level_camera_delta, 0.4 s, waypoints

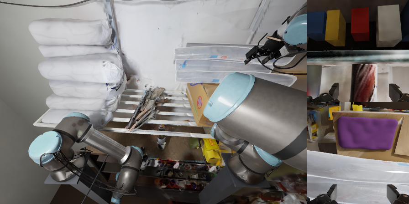R 537 254 620, 2 88 48, -100 1 2, 87. L -125 1193 612, 22 20 95, -97 0 22, 88. Camera 1236, -1 65 76, 100 1 0

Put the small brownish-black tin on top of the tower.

R500500500500500500501 L502500512500500500460
